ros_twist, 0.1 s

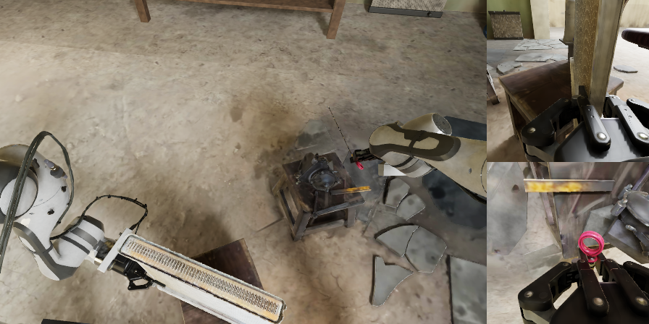R 688 -415 133, 27 34 -90, -28 92 26, 18. L 209 220 63, -29 -94 -17, -96 29 1, 23. Camera 35 -45 978, 58 5 -81, 9 -100 0

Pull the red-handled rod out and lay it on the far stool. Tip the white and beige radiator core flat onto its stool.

right_twist: {linear: {x: -0.002, y: 0.001, z: 0.005}, angular: {x: 0.00, y: 0.00, z: 0.00}}
right_gripper: {position: 0.000}
left_twist: {linear: {x: 0.000, y: 0.000, z: 0.000}, angular: {x: 0.00, y: 0.00, z: 0.00}}
left_gripper: {position: 0.000}
